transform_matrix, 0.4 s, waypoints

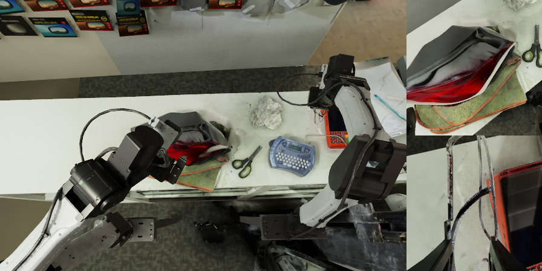R 409 -402 100, 25 -22 -94, -24 -96 16, 31. L 207 102 282, 49 -34 -80, -57 -82 -1, 98. Camera 45 4 890, 31 1 -95, -2 -100 -1
right matrix: 0.938 -0.239 0.251 0.409 -0.186 -0.958 -0.217 -0.402 0.293 0.157 -0.943 0.100; gripper: 0.031
left matrix: 0.656 -0.572 0.492 0.207 -0.462 -0.820 -0.338 0.102 0.596 -0.006 -0.803 0.282; gripper: 0.098

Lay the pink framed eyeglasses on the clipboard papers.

right matrix: 0.952 0.097 0.289 0.413 0.147 -0.977 -0.156 -0.557 0.267 0.191 -0.944 0.106; gripper: 0.020
